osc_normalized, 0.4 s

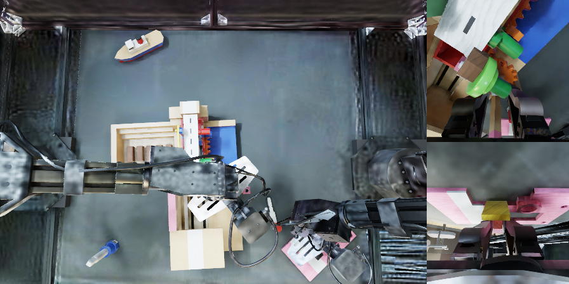R -192 -282 23, -53 -47 -71, 67 -74 -1, 12. L -39 -28 99, -15 -12 -98, 65 -76 0, 19. Camera 0 1 699, 12 0 -99, 1 -100 0

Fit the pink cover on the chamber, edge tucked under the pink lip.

[0.000, 0.000, 0.000, 0.000, 0.000, 0.000, 1.00, 0.012, 0.015, 0.002, 0.005, -0.010, 0.025, 1.00]
